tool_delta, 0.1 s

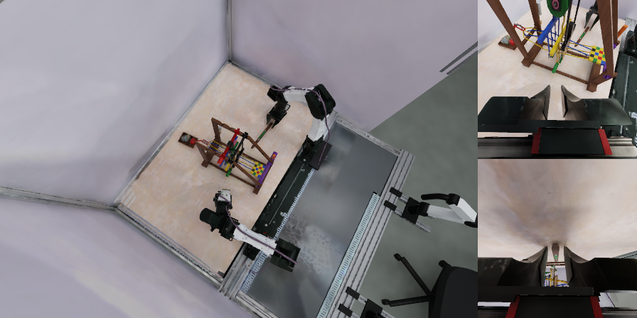R 204 1285 602, -13 97 -21, 79 -3 -61, 35. L -60 1130 164, 10 31 95, 99 -1 -11, 22. Camera 1298, 1 96 28, 100 -1 0

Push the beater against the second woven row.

R497499489500500500501 L500500500500500500499
